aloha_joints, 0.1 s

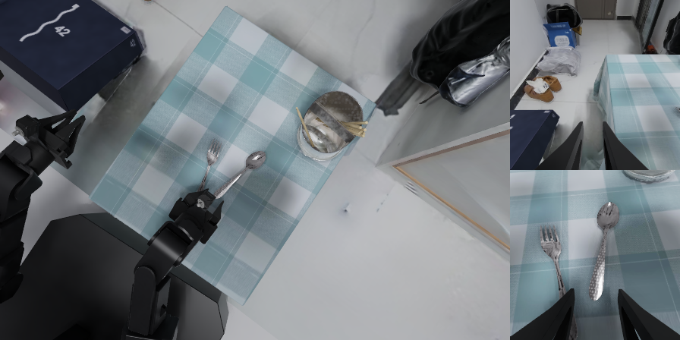R joints -7 -6 22 -102 11 -26 65, 444 -92 56, 72 -6 -69, -11 -99 -2, 42. L joints 3 -5 2 120 6 -1 -54, 443 220 174, 93 -2 -37, -3 -100 0, 19. Camera 486 -180 936, 8 5 -100, 53 -85 0
[0.052, -0.082, 0.040, 2.095, 0.105, -0.010, -0.949, 0.19, -0.115, -0.099, 0.379, -1.774, 0.199, -0.450, 1.135, 0.42]

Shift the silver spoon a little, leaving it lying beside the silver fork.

[0.052, -0.082, 0.040, 2.095, 0.105, -0.010, -0.949, 0.20, -0.181, -0.062, 0.395, -1.663, 0.147, -0.481, 1.100, 0.43]
